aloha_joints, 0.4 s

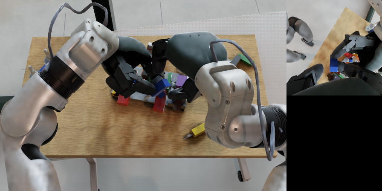R joints -81 -45 43 -37 -24 77 55, 275 -17 327, -6 49 -87, 85 47 21, 37, tips -27 55 124, -26 100 122, -53 37 50. L joints -93 38 -62 26 -44 60 -63, 271 -1 302, -78 -62 -3, 47 -56 -68, 13, tips 16 70 117, 19 92 115, 49 35 46. Camera 1 3 803, 46 3 -89, 1 -100 -3
[-1.616, 0.657, -1.078, 0.457, -0.761, 1.044, -1.092, 0.14, 0.016, 0.070, 0.117, 0.019, 0.092, 0.115, 0.049, 0.035, 0.046, -1.405, -0.787, 0.756, -0.648, -0.416, 1.347, 0.965, 0.39, -0.027, 0.055, 0.124, -0.026, 0.100, 0.122, -0.053, 0.037, 0.050]

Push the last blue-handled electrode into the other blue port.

[-1.616, 0.657, -1.078, 0.457, -0.761, 1.044, -1.092, 0.00, 0.016, 0.070, 0.117, 0.019, 0.092, 0.115, 0.049, 0.035, 0.046, -1.390, -0.760, 0.794, -0.663, -0.441, 1.384, 0.945, 0.35, -0.027, 0.055, 0.125, -0.026, 0.100, 0.122, -0.053, 0.037, 0.050]
